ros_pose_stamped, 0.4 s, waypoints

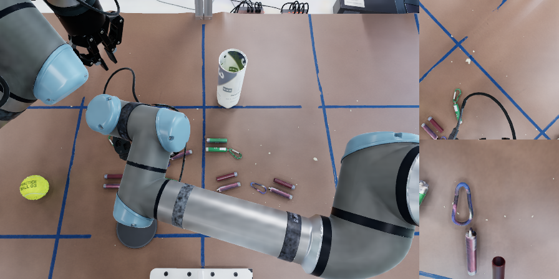R 468 59 51, 16 -39 -91, 93 36 0, 12. L 560 195 301, -1 0 -100, 72 -69 0, 22. Camera 186 -20 795, 35 -1 -94, -2 -100 1
right_pose: {position: {x: 0.4678, y: 0.0585, z: 0.0509}, orientation: {x: 0.552, y: 0.805, z: -0.121, w: 0.180}}
right_gripper: {position: 0.0116}
left_pose: {position: {x: 0.5596, y: 0.1947, z: 0.3006}, orientation: {x: 0.920, y: 0.391, z: -0.004, w: 0.001}}
left_gripper: {position: 0.0222}

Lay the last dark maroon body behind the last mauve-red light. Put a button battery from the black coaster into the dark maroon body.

right_pose: {position: {x: 0.4659, y: 0.0607, z: 0.0320}, orientation: {x: 0.560, y: 0.799, z: -0.124, w: 0.180}}
right_gripper: {position: 0.0000}
left_pose: {position: {x: 0.5596, y: 0.1956, z: 0.3006}, orientation: {x: 0.920, y: 0.391, z: -0.004, w: 0.000}}
left_gripper: {position: 0.0227}
